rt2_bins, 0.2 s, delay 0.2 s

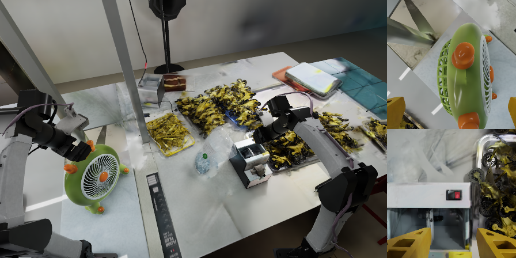R 430 -288 205, 36 12 -93, 33 -95 0, 40. L 305 428 322, 40 -1 -92, -44 -88 -18, 94. Camera -78 44 852, 65 -4 -76, -2 -100 3

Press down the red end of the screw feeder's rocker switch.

0 120 127 129 133 114 126 59 128 128 128 128 128 128 0
